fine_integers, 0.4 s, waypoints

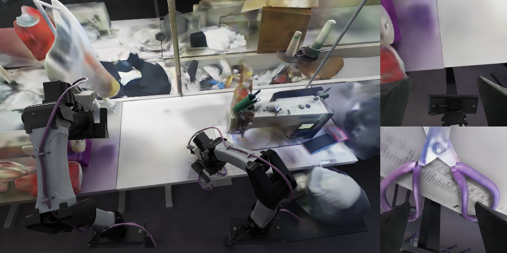R 232 -121 17, 6 6 -100, 68 -73 0, 87. L 280 326 306, 48 0 -88, 2 -100 1, 87. Camera -89 -13 901, 56 -1 -83, -2 -100 -1
23178,-12145,1660,-28904,-11355,-1260,8652,28011,32613,30607,30349,322,7791,8700

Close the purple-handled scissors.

22763,-12371,1283,-28992,-11262,-1151,8249,28019,32614,30620,30345,314,7801,8700
